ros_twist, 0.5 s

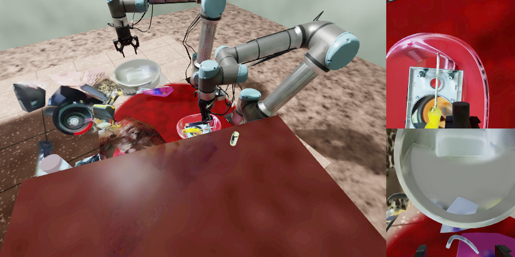R 452 -368 313, 0 0 -100, -99 11 0, 72. L 314 250 191, 0 0 -100, 28 96 0, 18. Camera 693 720 874, -34 -53 -78, -84 55 0

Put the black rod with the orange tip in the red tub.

right_twist: {linear: {x: 0.000, y: 0.000, z: 0.000}, angular: {x: 0.00, y: 0.00, z: 0.00}}
right_gripper: {position: 0.072}
left_twist: {linear: {x: 0.001, y: 0.001, z: -0.003}, angular: {x: 0.00, y: 0.00, z: 0.01}}
left_gripper: {position: 0.000}
